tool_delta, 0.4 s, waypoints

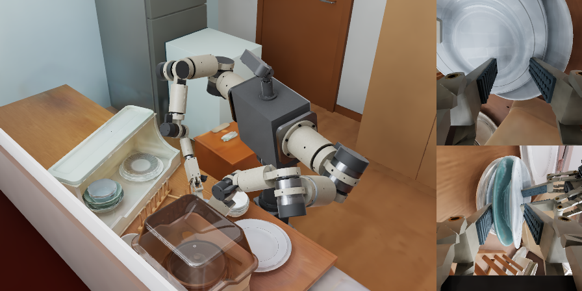R -71 1191 1330, 25 63 -74, 20 -78 -59, 38. L -40 1213 1245, -35 90 25, 73 43 -53, 40. Base. Head -8 56. Camera 1271, 0 56 83, 100 0 0

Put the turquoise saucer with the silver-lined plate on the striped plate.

R501498501500500500477 L500500500500500500499 B500500500 E501500
